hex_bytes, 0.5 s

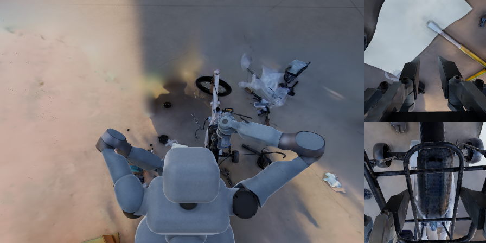R 238 1154 545, 2 99 17, -100 0 6, 60. L -96 1409 458, -3 94 35, -91 12 -40, 23. Camera 1565, 1 86 51, 100 -1 0

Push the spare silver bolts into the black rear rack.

800800800800800800CEE8D091093176A6838C7C7D
